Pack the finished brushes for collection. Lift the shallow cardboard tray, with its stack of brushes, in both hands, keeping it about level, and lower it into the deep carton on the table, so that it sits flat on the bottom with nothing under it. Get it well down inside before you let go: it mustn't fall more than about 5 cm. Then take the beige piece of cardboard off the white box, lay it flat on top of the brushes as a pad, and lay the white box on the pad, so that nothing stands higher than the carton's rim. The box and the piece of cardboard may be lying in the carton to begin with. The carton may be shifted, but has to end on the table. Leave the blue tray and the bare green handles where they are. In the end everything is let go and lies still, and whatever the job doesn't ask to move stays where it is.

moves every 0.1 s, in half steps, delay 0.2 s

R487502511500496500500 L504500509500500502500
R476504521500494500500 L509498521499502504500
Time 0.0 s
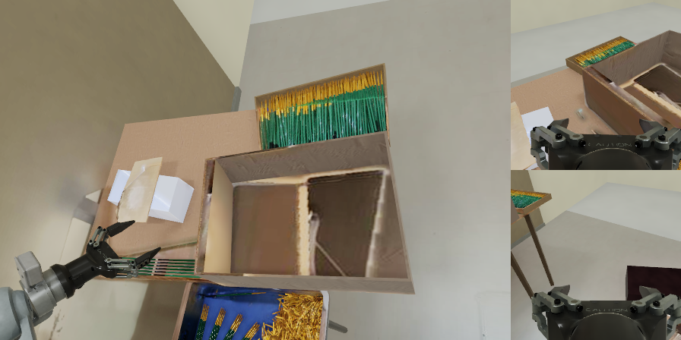C555 R645667263474560576595501532101e602633144 L373665319553560561574503433101e367641194

R461506533500488498494 L518498536500504506492e480460520
R453506540500486498494e518472509 L520498544500504508492e477452525
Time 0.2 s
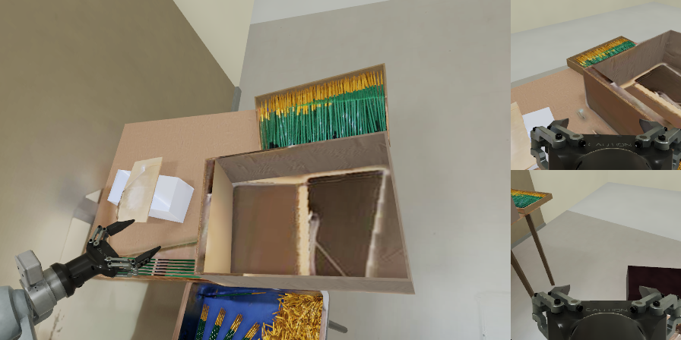C555 R643668264473560575594501533101e602633144 L373664321552560560574503433101e366639195

R428510562499480498488e530466520 L527498556497508512485
R407520573497474497492 L535494573498508514489
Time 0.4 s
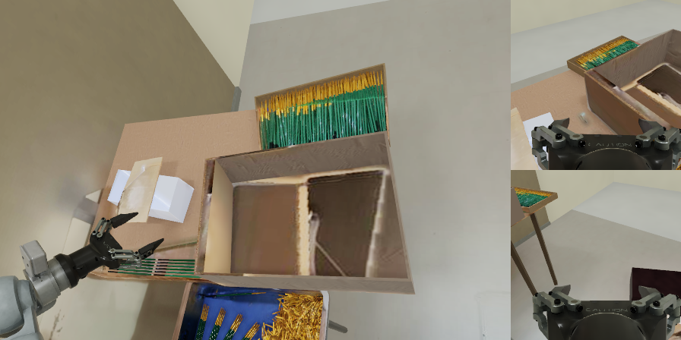C555 R639668269470559575593500538097e604631146 L375665326551562560573506432095e364635198

R391518586499470498488 L537500582498508516484
R393516586499470498491 L537500582497508518488
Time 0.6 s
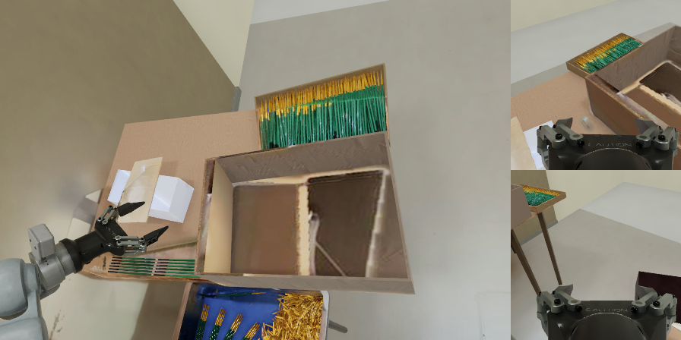C555 R630670276464561571589500546089e608629149 L379664334550565558571509430086e361632204

R391516588499470498487 L536500584497508518482e479452583
R393518586501470496491 L536502584497510518488e484450587
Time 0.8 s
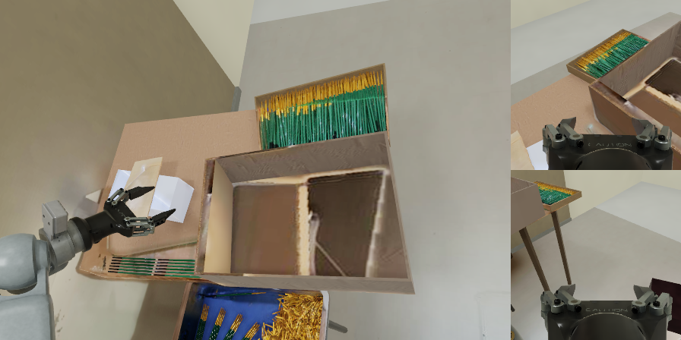C555 R619671286457561566584499555083e614627155 L383664342547568556568513427077e359628212

R392518584501470496487 L534506583497510518482
R394518584499470498491 L534508585499508518487
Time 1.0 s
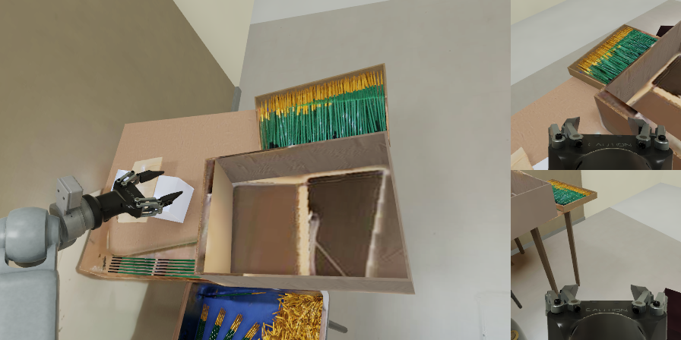C555 R609673295452562562578497563075e620624163 L387663351544572554564517425066e357623221

R394518584497470497487 L533514583497508520480
R400520584497472495491 L533516583497510520486
